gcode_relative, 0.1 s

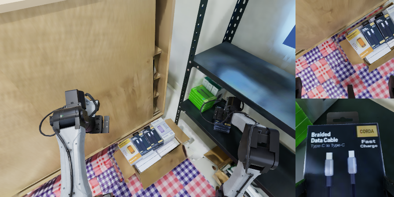R 452 -405 466, 58 -24 -78, -38 -93 1, 83. L 272 291 688, 44 -1 -90, 0 -100 1, 98. Camera -90 72 1264, 66 -1 -75, -4 -100 -2

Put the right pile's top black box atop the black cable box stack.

T1 G91 G1 X0.0 Y0.0 Z0.0 A0.0 B0.0 C0.0 S42.1
